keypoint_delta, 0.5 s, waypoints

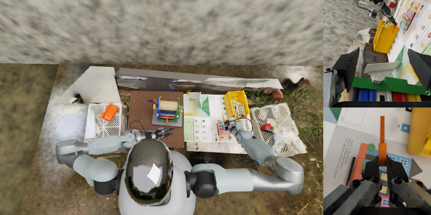R 502 1273 317, -5 83 56, 97 -8 21, 10. L 69 1114 212, 96 13 23, -7 96 -28, 63. Camera 1337, 0 94 33, 100 0 0

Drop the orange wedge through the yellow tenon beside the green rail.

R452499496507469538479455546 L500500500499504499500496502
